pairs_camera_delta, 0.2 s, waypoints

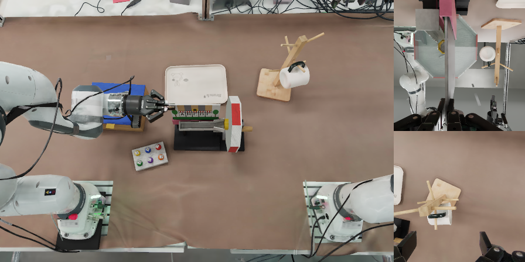R 471 -397 738, -3 32 95, 98 -17 9, 86. L -93 -92 874, 100 4 -2, 4 -94 35, 4. Camera 1046, -1 -32 -95

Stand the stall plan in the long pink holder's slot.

R: position x=+0 y=+0 z=+0 | L: position x=+2 y=+2 z=+3 rotation rx=+0.1 ry=+0.4 rz=-0.2 grip=-4
